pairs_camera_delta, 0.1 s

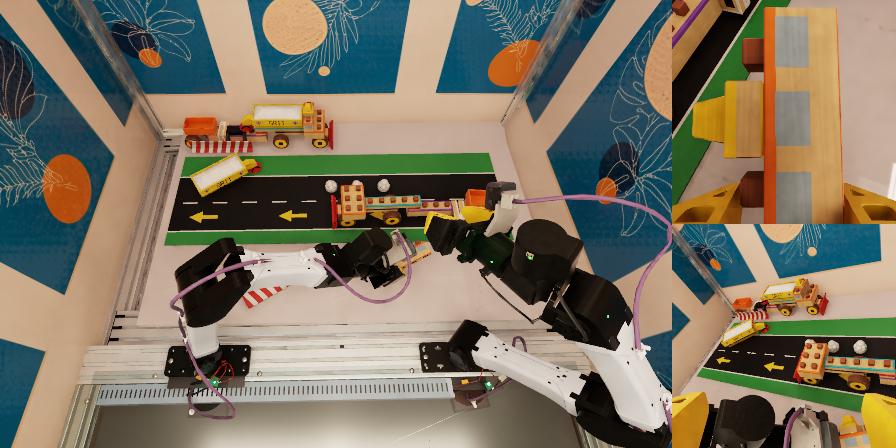R 199 -16 641, -48 -58 66, 85 -13 50, 78. L 147 95 923, 68 3 73, 39 83 -40, 43. Camera 943, 0 -50 -87

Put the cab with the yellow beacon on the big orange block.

R: position x=+0 y=+0 z=+0 grip=+1 | L: position x=+13 y=-29 z=-27 rotation rx=+12.9 ry=+12.2 rz=+5.2 grip=-43
